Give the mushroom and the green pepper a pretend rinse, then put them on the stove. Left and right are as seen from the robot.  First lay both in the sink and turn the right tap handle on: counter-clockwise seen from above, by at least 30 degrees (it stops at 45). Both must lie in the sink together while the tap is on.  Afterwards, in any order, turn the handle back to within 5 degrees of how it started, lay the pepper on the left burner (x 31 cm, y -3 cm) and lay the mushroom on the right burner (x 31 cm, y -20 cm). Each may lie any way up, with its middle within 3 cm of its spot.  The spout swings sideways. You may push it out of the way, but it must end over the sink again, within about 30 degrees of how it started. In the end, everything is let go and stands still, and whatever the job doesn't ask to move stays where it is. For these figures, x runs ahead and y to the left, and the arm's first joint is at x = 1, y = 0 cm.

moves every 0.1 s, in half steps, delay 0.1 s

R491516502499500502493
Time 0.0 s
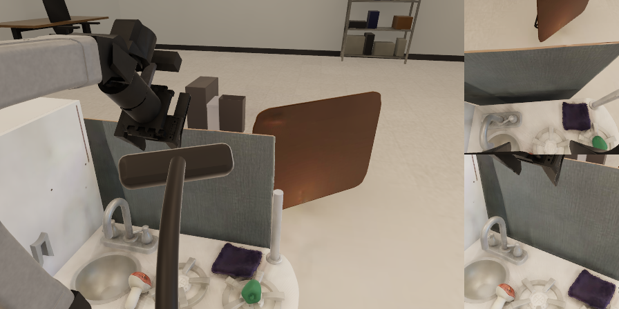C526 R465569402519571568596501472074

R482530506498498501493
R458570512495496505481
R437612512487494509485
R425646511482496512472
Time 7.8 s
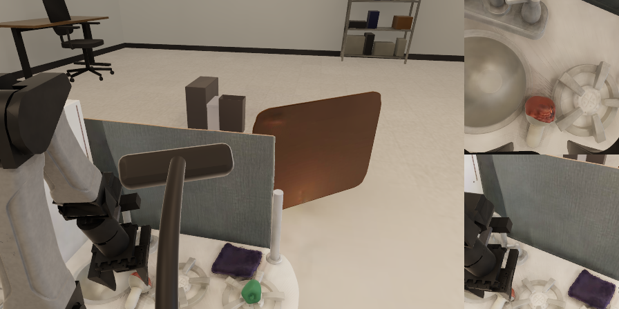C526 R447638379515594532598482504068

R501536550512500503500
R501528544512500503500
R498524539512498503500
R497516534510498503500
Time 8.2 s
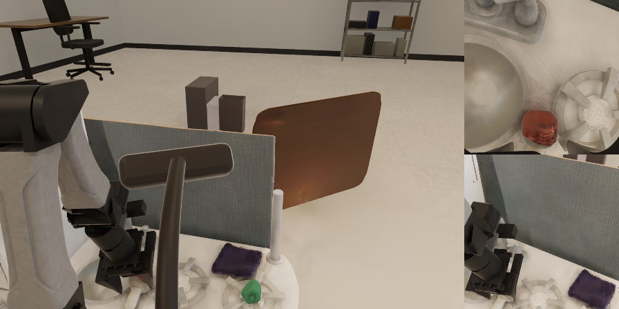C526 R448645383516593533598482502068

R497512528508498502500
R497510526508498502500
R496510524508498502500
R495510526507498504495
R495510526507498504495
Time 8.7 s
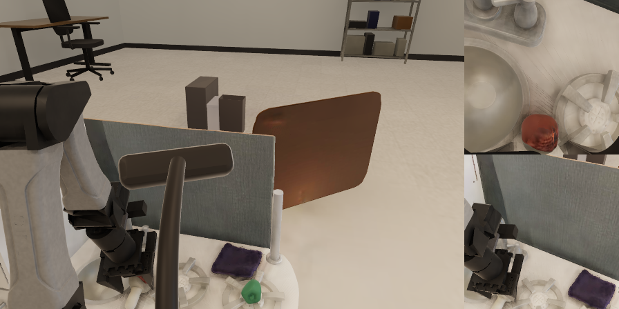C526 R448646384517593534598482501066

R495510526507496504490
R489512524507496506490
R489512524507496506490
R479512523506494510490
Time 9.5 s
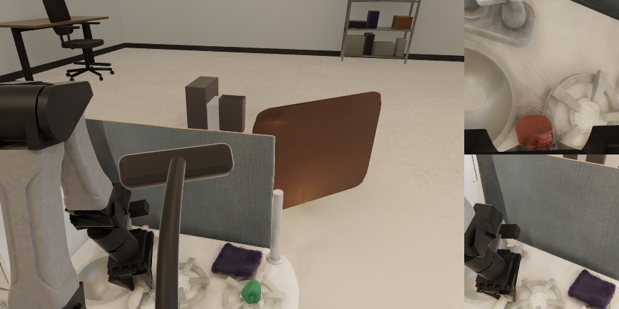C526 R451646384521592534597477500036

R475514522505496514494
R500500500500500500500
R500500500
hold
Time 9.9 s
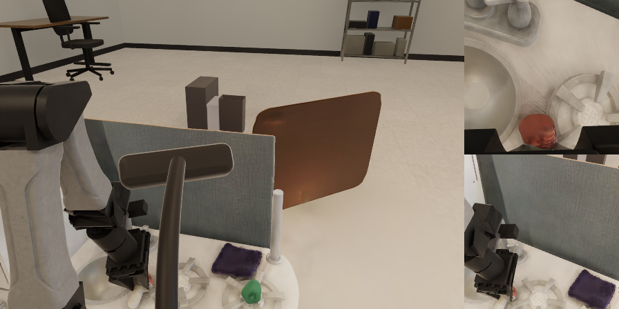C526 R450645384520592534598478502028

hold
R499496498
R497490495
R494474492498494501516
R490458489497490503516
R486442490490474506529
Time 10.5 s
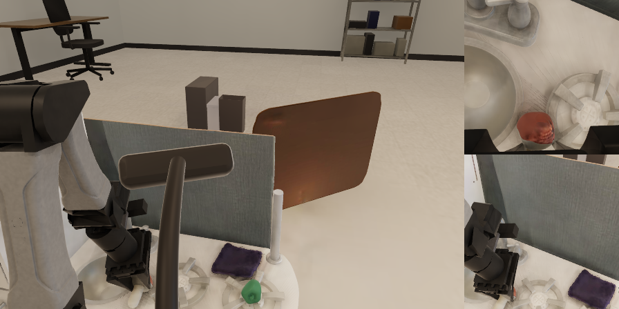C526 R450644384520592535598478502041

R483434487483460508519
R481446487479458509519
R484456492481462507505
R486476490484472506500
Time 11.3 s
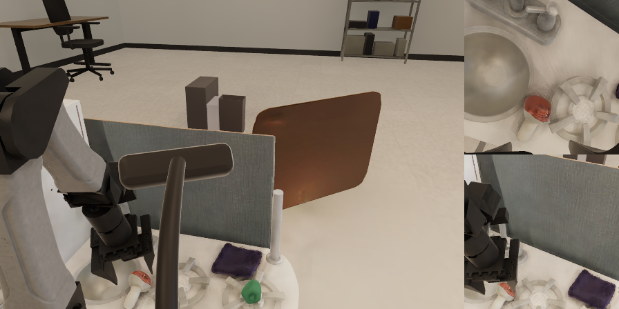C526 R448634381510595530596482523072

R493486513501494504500
R494488513501496502500
R496492507
R498496501
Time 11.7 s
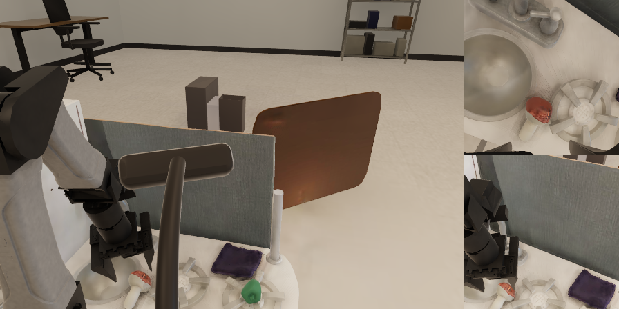C526 R448633382508595530595484525072

hold
hold
hold
hold
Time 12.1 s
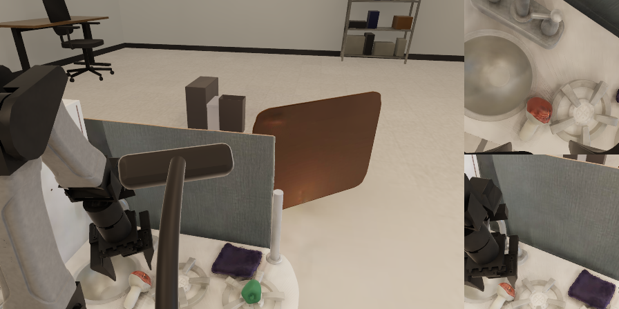C526 R447632382508595530595484525072

R498506506500502500500
R498510514500506500500
R497522528500514500495
R495534542500520500495
R497548541500524500500
R500552539504522499500
R505550528507516498500
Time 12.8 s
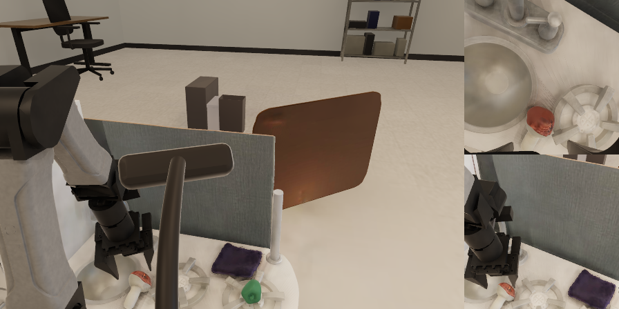C526 R447636386508596527597486520068

R506550522507512496500
R509544519507510496500
R510542511507510496500
R512538503505508495500
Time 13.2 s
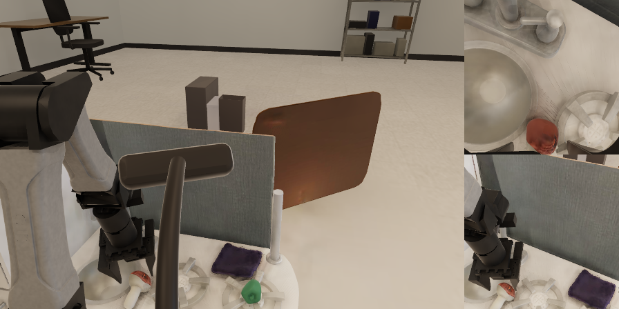C526 R447642388508596527597486518068

R511536497503508497500
R511534490501508496500
R510530486499508496500
R510526486499508496500
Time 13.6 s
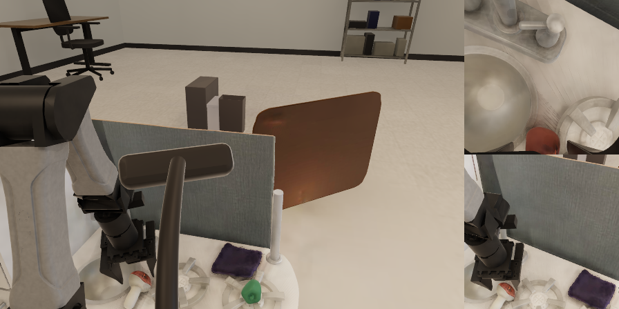C526 R446644390508595530597486517068

R510524486499508496500
R510524486497508495495
R508524484497508495495
R508520484497506497490
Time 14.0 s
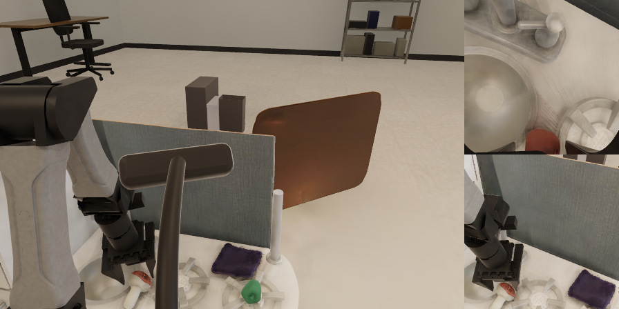C526 R447645390509595531597486517063

R506510491499504498490
R503502503502502499490
R502498507502502499490
R501500504502502501490
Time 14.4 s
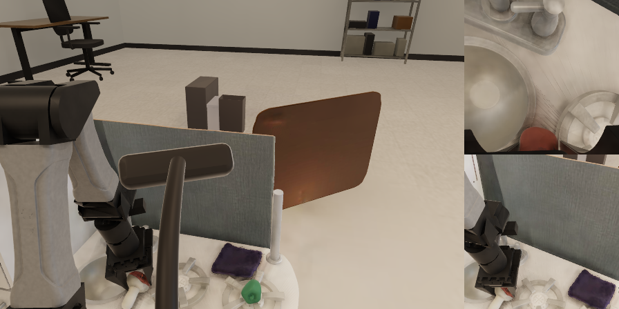C526 R448648388511595529598484515043

R500500500500500500492
R498500499499500502491
R499500498498500501494
R499500498498500501494
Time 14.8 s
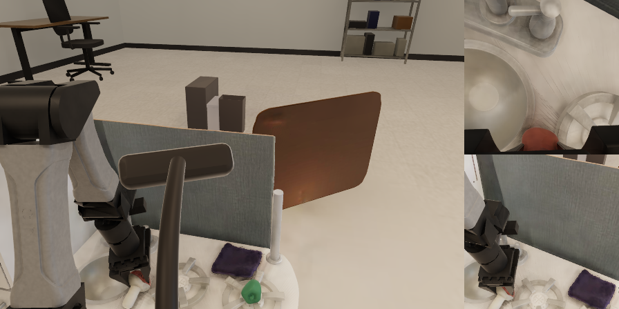C526 R448647388511595529598484514035

R499500498498498501495
R498500499500498500505
R498494499
R498490499
R494470500
R487452501
R473426509
R461406521
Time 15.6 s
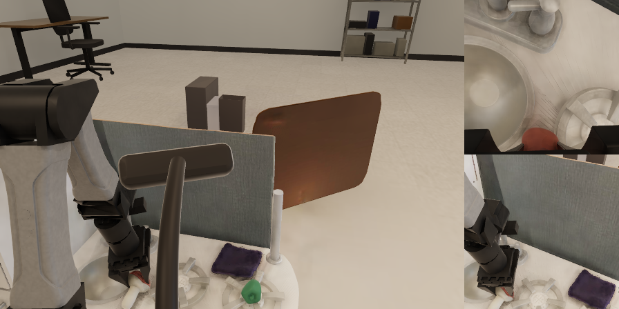C526 R448647387511595528598484514035

R458414526
R465432516
R482460497
R493476488492502498500
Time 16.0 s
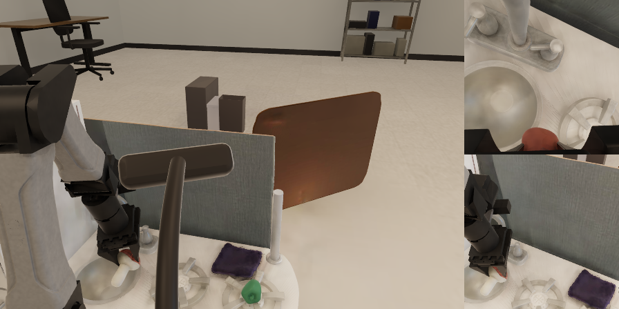C526 R442635392510595531598485514035

R498480493
R497478503
R496478509
R496478509
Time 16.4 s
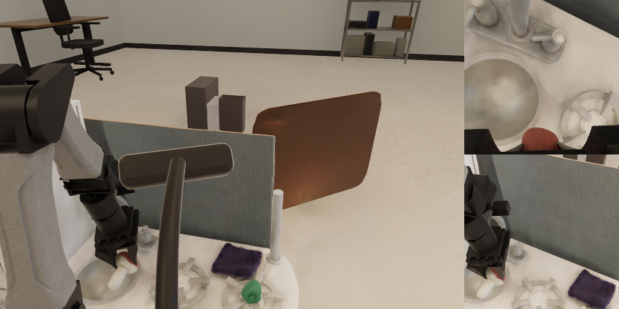C526 R442635390511596527598485514035

R496480509
R496484507
R498492506
hold
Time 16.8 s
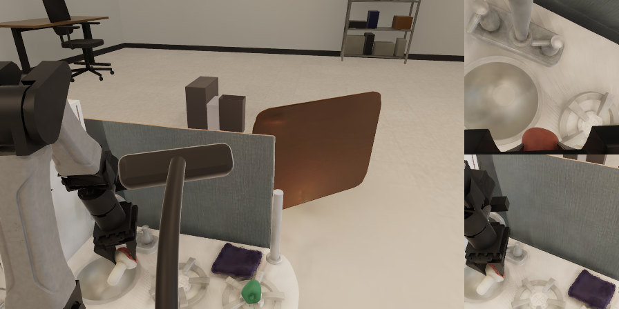C526 R441633391511595528598484514035

hold
hold
R495502503499510502500
R490504506501520504500
R479508511499542512500
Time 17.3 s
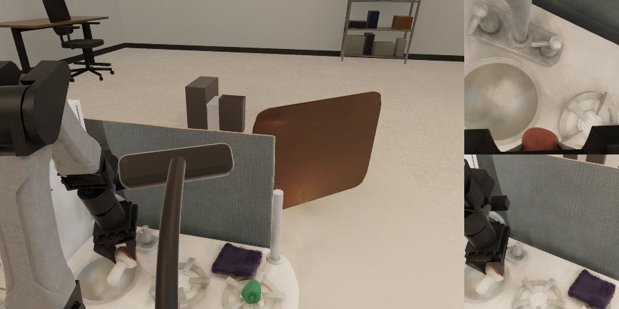C526 R441632391512595528598484512035

R469516515496560515500
R463526513494576521500
R461534508492584523500
R460540502493590525500
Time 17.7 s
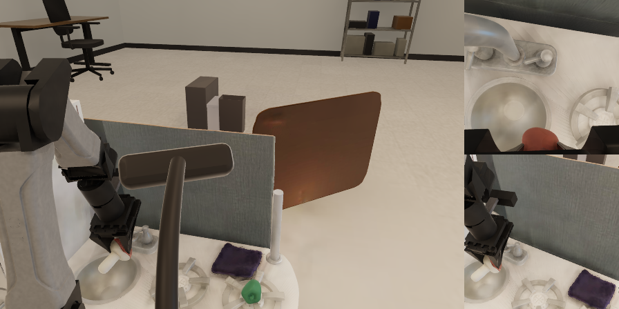C526 R437631396512595528599492485035

R458542503495592526500
R459546506498588524500
R460550510501586521500
R470566511502566517500
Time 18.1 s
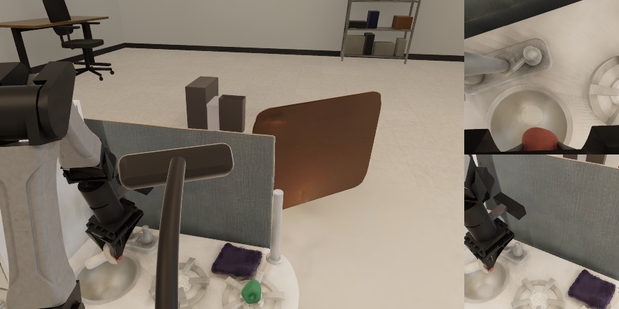C526 R432635398512597523586502450035

R477578515503550511500
R487588517504530507500
R494592515505518503500
R497584512505510503500
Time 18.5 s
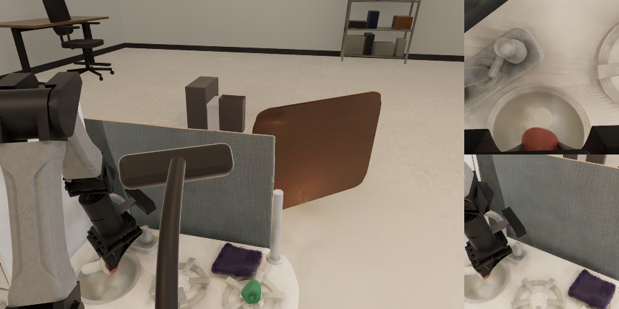C526 R428645400513597519569505427035

R498578508506504502500
R499566502
R502560494
R503554488
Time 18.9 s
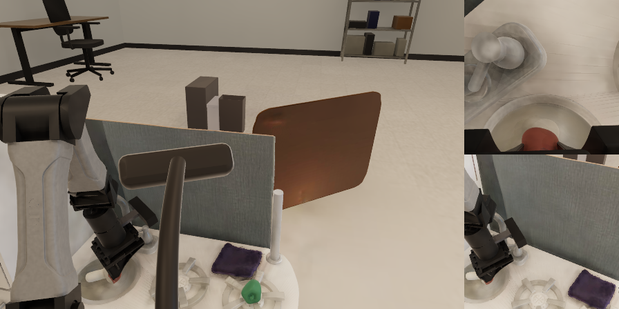C526 R428653402513597520567507426035

R505552483
R505546481
R505540481
R505534481
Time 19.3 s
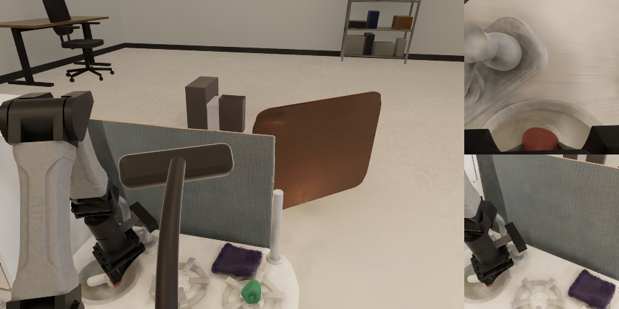C526 R428657402512597522567508426035

R505530481
R506530479496502501527
R506530477494502500527
R507530475494502500517
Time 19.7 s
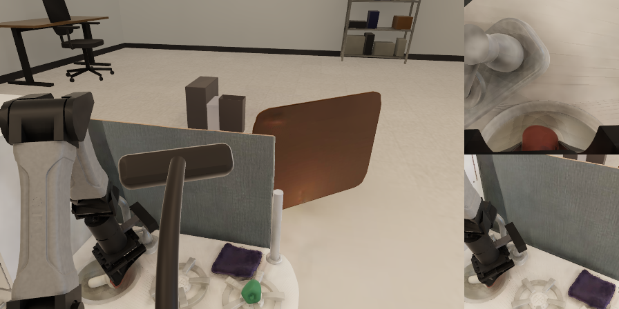C526 R427657403512597523566509426053

R506524477
R504514486
hold
R498498508
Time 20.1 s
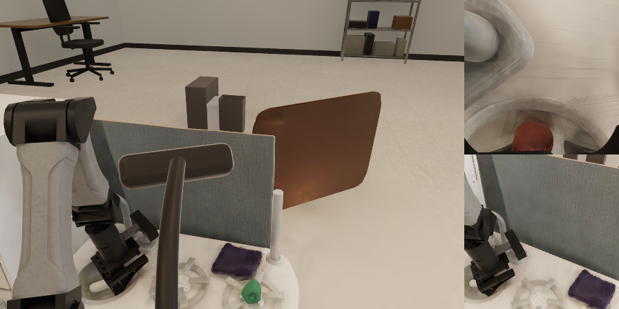C526 R428661399513597519566506425060

R498498506
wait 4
R498492499
R498484499
R498460499
R498434499
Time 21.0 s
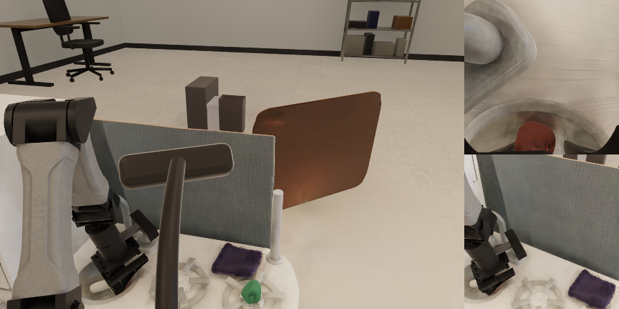C526 R428661399513597520566507425060

R505404497500496500500
R513384497502492501500
R553392481499480498500
R591408460493468494500
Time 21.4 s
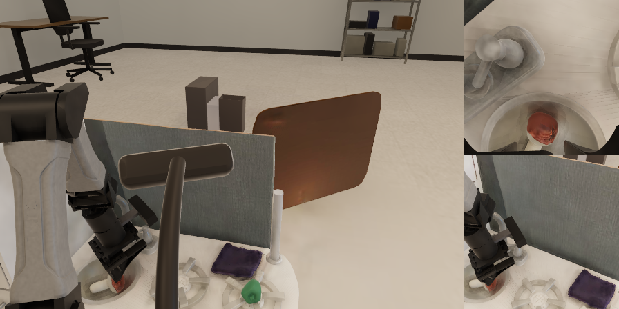C526 R429648402512596524567510426060

R627430441490454491500
R640442425486442490500
R638450425488432491500
R634452432492426492500
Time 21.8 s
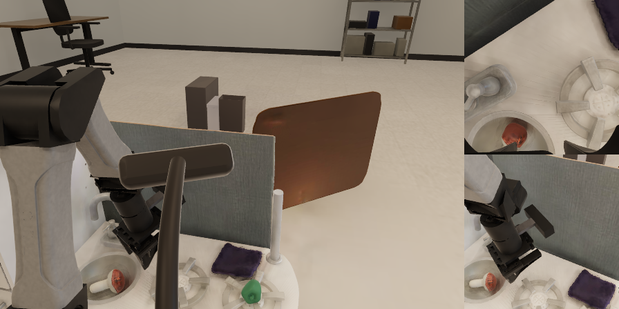C526 R449637398512596525575508434060

R630456437494422492500
R628458439496420493500
R628460445498418493505
R631452458502418494505
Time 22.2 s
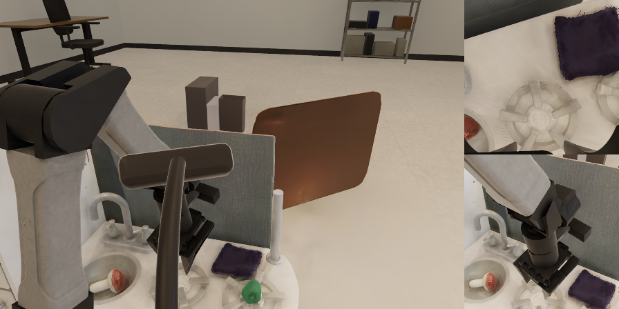C526 R470634389508597525588505453060

R636454470506418493500
R633464467506418493500
R620486460501422496500
R609496455498424499500
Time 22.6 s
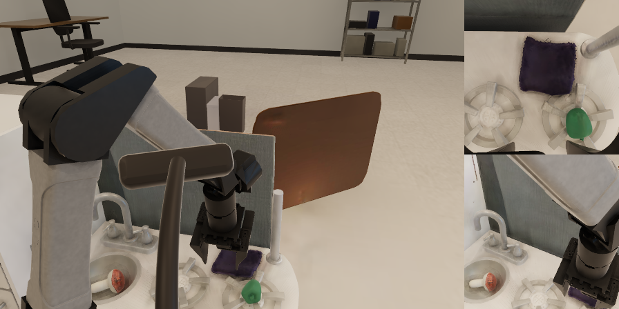C526 R497627383504595531599501484065

R576498464498436501500
R550494476499446502500
R514494487499460504500
R493496496498472506500
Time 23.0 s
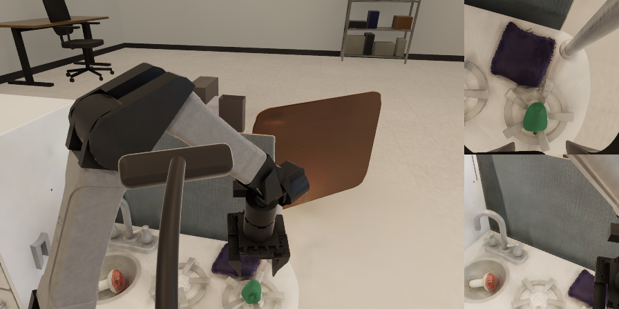C526 R513627378499595531600500504065

R486496496498482506500
R488496497498488506500
R492494498499490504500
R494494500499492504500
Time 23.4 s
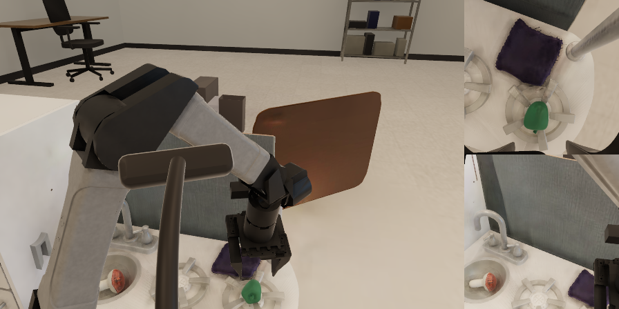C526 R512627377495595531599501513065

R496496501499494502500
R498498501
hold
hold
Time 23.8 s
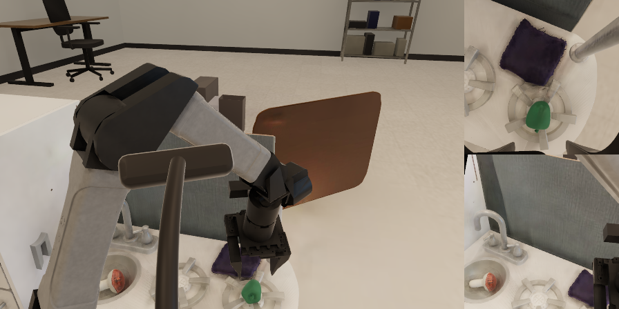C526 R512627377493595530599502516065

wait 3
R499508504498506499500
R498516508494512500500
R496536514486522498500
R497552518481532495500
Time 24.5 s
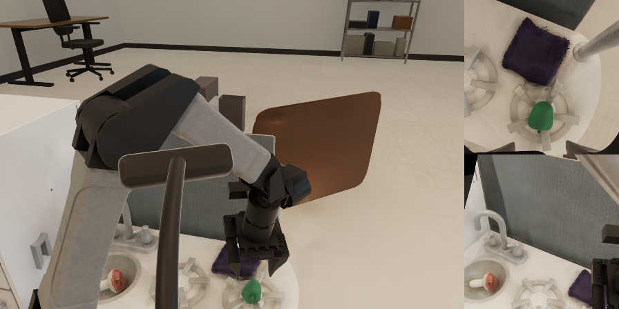C526 R511628377491595529599504515065

R505558514484532492500
R514558508489530489500
R523548500495524488500
R522546495497518489500
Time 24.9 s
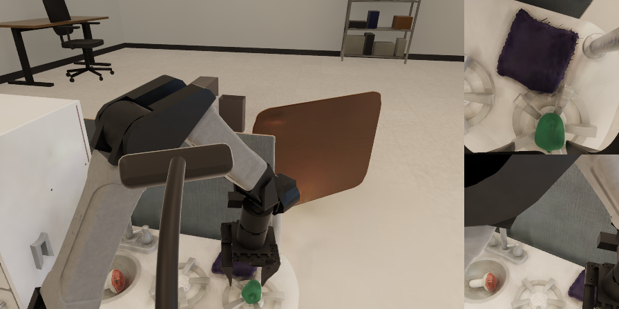C526 R508637380492597522600507506065

R514540493497512489500
R509538490498510491500
R506530487498508493500
R505524489497508495500
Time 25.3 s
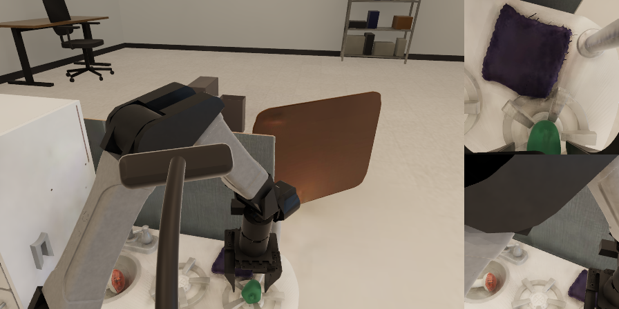C526 R510641380494597522600505503065

R507516489497508495500
R505514489497508495500
R505512489495508495494
R505510489496508493494
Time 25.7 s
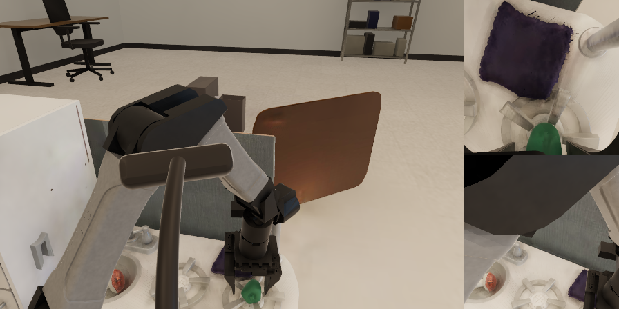C526 R510643380494597522600505503062

R506510487495508495488
R503510488497506495488
R502506492499504498488
R498504493498502499488
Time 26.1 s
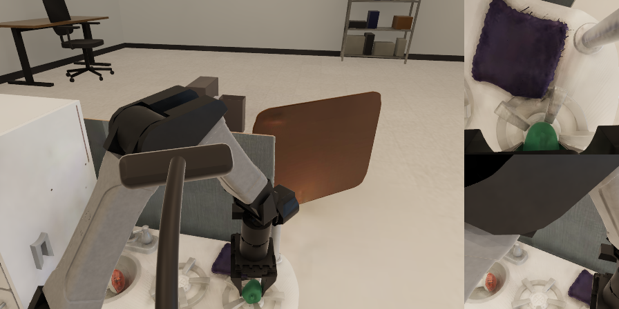C526 R510644379497598521600502501042

R499500498500502500494
R501500498500500500491
R501500498500500500494
R501500498500498500494
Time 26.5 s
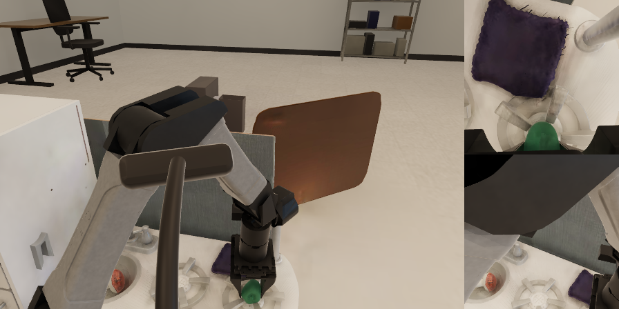C526 R510644379497598521600503500039

R500496500500498500504
R500490500
R498474501
R497458503
R483438508
R470420511
R463418515
R461430514
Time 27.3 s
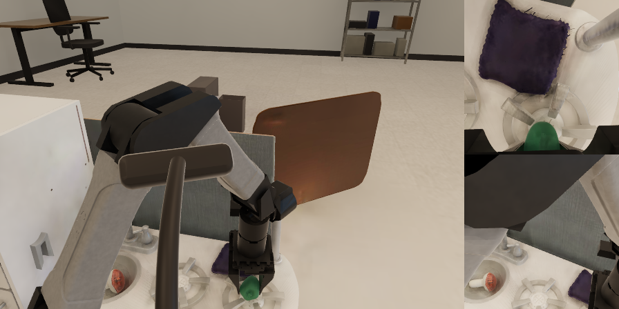C526 R509640380498598520600502500039

R470454504
R477472494
R485476494
R488476497
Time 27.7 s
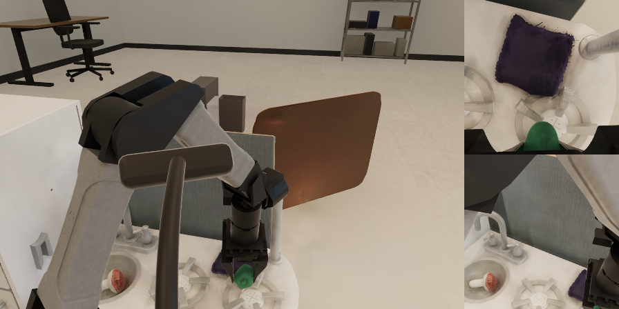C526 R506636381498598521600502500039

R490474499
R490474499
R494476500
R497480503
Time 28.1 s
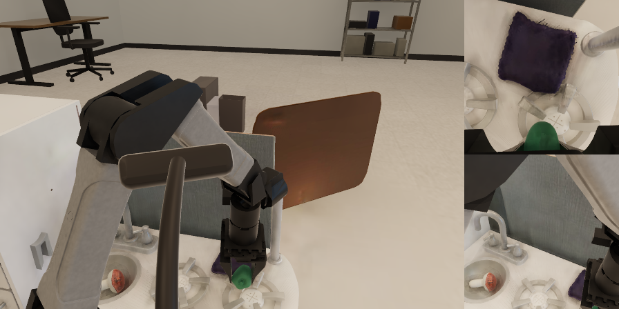C526 R505634380497598520600503500039

R499490504
R499498504
R501498504
R505498505
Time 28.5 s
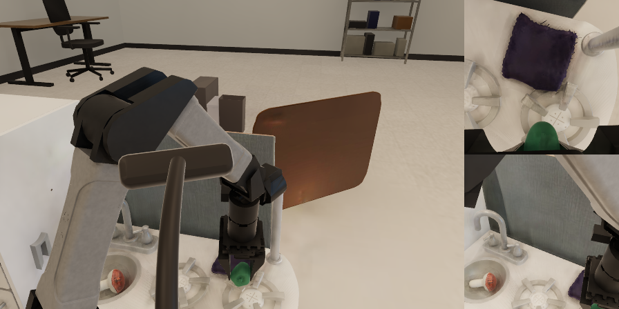C526 R504633380497598520600503500039

R505500503
R505500503
R505498503
R505498503
R505500503
R505500503
R505498503
R505498503
R503500503
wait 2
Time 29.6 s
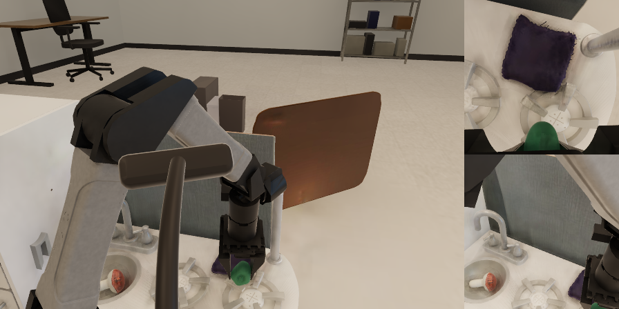C526 R504633381497598520600503500039

hold
R484500504
R467498506502496501500
R422494512505490505500
R383490512506486508500
R351494516507482512500
R337498521509482515500
